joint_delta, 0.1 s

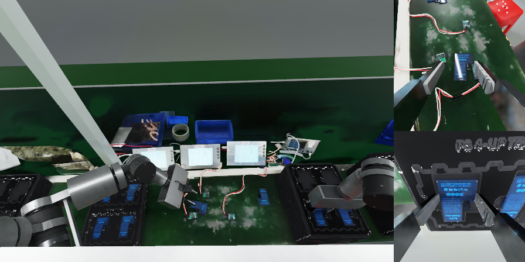R joints 135 -41 10 110 57 -79 -115, 282 -445 136, -5 0 -100, -4 -100 0, 50. L joints -110 -101 149 -59 -47 53 60, 349 18 81, -13 -63 -77, -98 20 0, 43. Torso joints 33. Base. Camera 83 -1 848, 63 0 -78, -1 -100 -1

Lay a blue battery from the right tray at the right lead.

R511504508514513483503484 L500500500500500500500499 B500500500
